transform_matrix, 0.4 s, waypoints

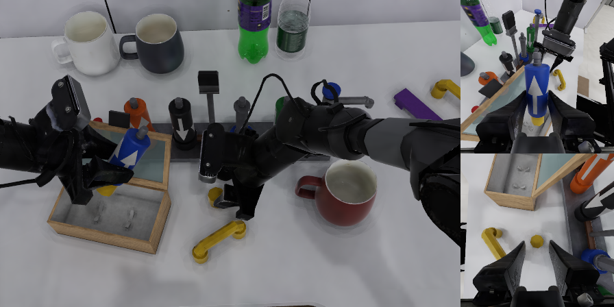R 305 17 47, 1 51 -86, 100 -2 0, 42. L 291 160 152, 22 -70 -69, -91 -40 12, 36. Camera -23 -13 719, 50 3 -86, 2 -100 -2
right matrix: 0.019 1.000 0.013 0.305 0.859 -0.023 0.512 0.017 0.512 0.001 -0.859 0.047; gripper: 0.042
left matrix: 0.355 -0.910 0.215 0.291 -0.598 -0.398 -0.696 0.160 0.719 0.118 -0.685 0.152; gripper: 0.036

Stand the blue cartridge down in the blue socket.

right matrix: 0.391 0.920 -0.025 0.303 0.622 -0.244 0.744 0.063 0.679 -0.306 -0.668 0.140; gripper: 0.050
left matrix: 0.355 -0.910 0.215 0.291 -0.598 -0.398 -0.695 0.159 0.718 0.118 -0.686 0.152; gripper: 0.022
